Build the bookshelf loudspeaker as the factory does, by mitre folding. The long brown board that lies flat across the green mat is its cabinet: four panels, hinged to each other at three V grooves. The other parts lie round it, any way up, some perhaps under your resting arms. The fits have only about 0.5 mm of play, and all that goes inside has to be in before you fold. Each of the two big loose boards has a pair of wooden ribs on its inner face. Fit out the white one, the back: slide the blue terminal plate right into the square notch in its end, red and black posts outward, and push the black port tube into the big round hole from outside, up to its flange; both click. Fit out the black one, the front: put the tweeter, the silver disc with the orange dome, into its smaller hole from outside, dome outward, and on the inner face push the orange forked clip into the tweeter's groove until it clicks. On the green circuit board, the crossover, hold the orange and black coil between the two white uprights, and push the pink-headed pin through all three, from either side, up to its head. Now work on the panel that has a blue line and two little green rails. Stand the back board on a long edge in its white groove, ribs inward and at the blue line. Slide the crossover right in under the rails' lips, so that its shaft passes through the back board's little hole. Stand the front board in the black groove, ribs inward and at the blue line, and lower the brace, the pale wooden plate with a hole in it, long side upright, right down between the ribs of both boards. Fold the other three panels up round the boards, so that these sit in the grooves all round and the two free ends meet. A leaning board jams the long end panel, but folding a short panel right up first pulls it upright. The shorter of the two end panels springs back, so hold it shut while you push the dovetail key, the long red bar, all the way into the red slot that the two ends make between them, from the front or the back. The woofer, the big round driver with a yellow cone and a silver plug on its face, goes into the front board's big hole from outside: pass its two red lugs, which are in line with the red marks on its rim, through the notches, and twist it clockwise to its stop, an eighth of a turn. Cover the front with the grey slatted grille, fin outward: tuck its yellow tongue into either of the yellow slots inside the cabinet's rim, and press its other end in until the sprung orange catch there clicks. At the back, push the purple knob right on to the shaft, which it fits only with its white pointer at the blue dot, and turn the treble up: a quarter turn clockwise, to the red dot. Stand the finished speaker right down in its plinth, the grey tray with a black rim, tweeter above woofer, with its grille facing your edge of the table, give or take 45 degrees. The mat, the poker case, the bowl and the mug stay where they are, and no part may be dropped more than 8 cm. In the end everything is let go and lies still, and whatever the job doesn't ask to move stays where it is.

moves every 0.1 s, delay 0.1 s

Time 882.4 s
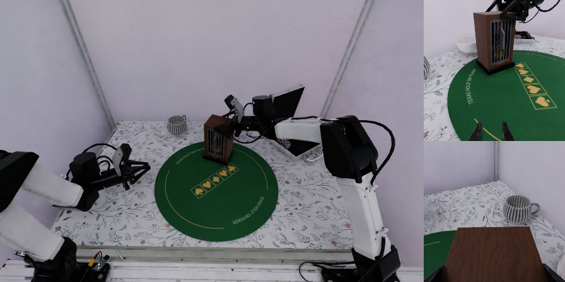C540 R504619419411525539540500591086 L442633374582516556557499418018

R501510501
R501510501
R501510500
R501510500
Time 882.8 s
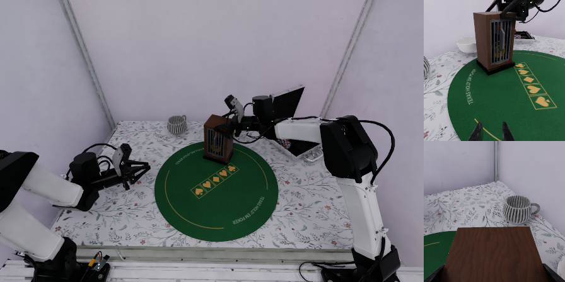C540 R504619420411525539541500591086 L442633374582516556557499418018

R501510500
R500509500
R501509500
R501509500
R501509500
